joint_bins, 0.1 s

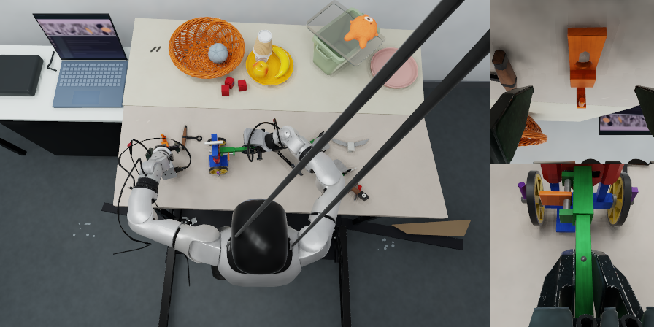R joints -85 -37 81 32 59 5 53, 326 40 80, -4 76 -65, 100 7 2, 11. L joints -54 82 -55 15 74 -33 -22, 349 323 32, 61 17 -77, -26 97 0, 80. Camera -37 39 1046, 31 0 -95, 1 -100 1

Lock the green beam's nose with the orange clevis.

128 128 128 128 128 128 128 0 128 128 128 128 128 128 128 255
